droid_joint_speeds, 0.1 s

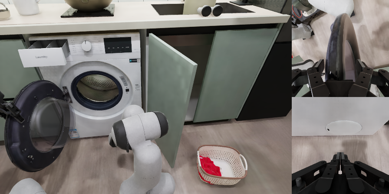R joints 3 1 9 -157 15 187 -47, 497 -174 155, 47 7 -88, -1 -100 -8, 2. L joints -46 -53 28 -103 8 59 135, 233 297 635, -4 -27 -96, 38 89 -27, 64. Camera -336 -197 1157, 78 -10 -62, -13 -99 0

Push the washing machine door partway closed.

[-0.37, -1.02, 0.07, -0.24, -0.32, -1.17, 0.25, 0.99, 0.00, 0.00, 0.00, 0.00, 0.00, 0.00, 0.00, 0.24]
